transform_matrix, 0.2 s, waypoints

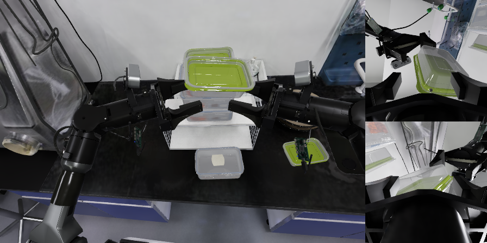R 322 -47 490, 33 95 -3, -89 32 32, 86. L 303 66 512, 38 -93 -2, 90 37 -23, 85. Camera 3 5 813, 59 18 -79, 12 -98 -13
right matrix: -0.314 -0.892 0.325 0.322 0.079 0.317 0.945 -0.047 -0.946 0.323 -0.029 0.490; gripper: 0.086
left matrix: -0.221 0.899 0.377 0.303 -0.066 0.372 -0.926 0.066 -0.973 -0.229 -0.023 0.512; gripper: 0.085

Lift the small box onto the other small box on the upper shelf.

right matrix: -0.302 -0.878 0.372 0.350 0.161 0.337 0.927 -0.044 -0.939 0.340 0.040 0.526
left matrix: -0.269 0.868 0.417 0.346 -0.126 0.398 -0.909 0.072 -0.955 -0.297 0.002 0.529; gripper: 0.086
